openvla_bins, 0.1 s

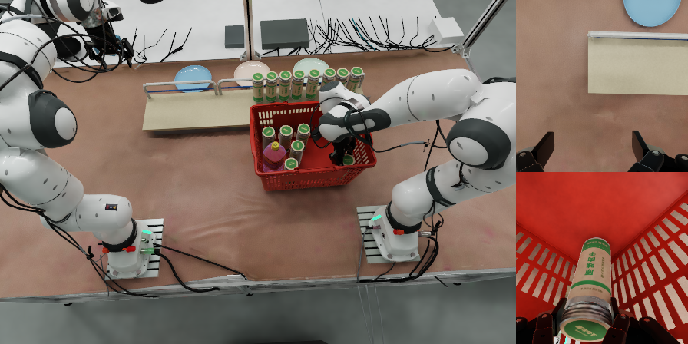R 359 -39 1156, 35 69 63, 71 -63 31, 54. L -518 -390 1055, 3 52 85, 100 -8 2, 89. Camera 1165, -2 -44 -90

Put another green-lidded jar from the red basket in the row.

128 128 128 128 128 128 38 128 128 128 128 128 128 255
